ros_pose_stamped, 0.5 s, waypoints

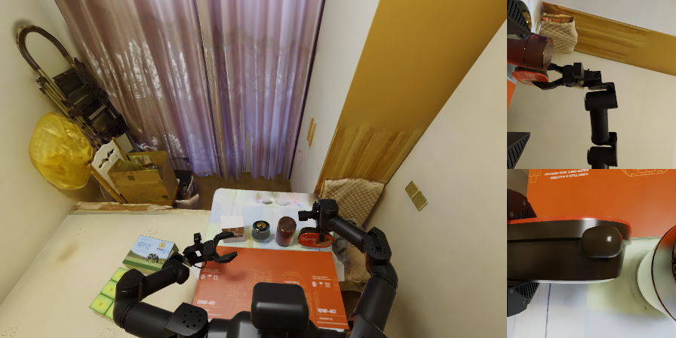R 525 -298 103, -18 -15 -97, 98 -1 -18, 57. L 397 154 239, 29 -95 10, -94 -26 23, 108. Camera -58 56 1237, 70 4 -72, 6 -100 0
right_pose: {position: {x: 0.5245, y: -0.2981, z: 0.1031}, orientation: {x: -0.700, y: -0.704, z: 0.117, w: 0.013}}
right_gripper: {position: 0.0574}
left_pose: {position: {x: 0.3967, y: 0.1537, z: 0.2391}, orientation: {x: 0.580, y: -0.335, z: 0.542, w: 0.508}}
left_gripper: {position: 0.1078}

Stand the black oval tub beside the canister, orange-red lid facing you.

right_pose: {position: {x: 0.5522, y: -0.3134, z: 0.0832}, orientation: {x: -0.686, y: -0.707, z: 0.169, w: -0.013}}
right_gripper: {position: 0.0168}
left_pose: {position: {x: 0.4172, y: 0.2217, z: 0.2556}, orientation: {x: 0.630, y: -0.300, z: 0.553, w: 0.456}}
left_gripper: {position: 0.1074}
